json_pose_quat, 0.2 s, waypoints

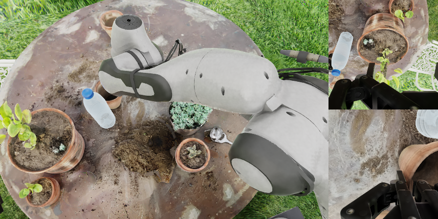R 681 44 83, 4 22 -98, 17 96 22, 13. L 344 366 389, 48 -1 -88, -2 100 -2, 89. Camera 220 34 841, 39 -14 -91, -34 -94 0
{"right": {"position": [0.681, 0.044, 0.083], "rotation": [0.010, 0.088, 0.990, 0.111], "gripper": 0.013}, "left": {"position": [0.344, 0.366, 0.389], "rotation": [0.247, -0.012, 0.969, -0.006], "gripper": 0.089}}

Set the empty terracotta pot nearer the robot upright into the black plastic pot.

{"right": {"position": [0.676, 0.019, 0.125], "rotation": [0.010, 0.079, 0.991, 0.111], "gripper": 0.000}}
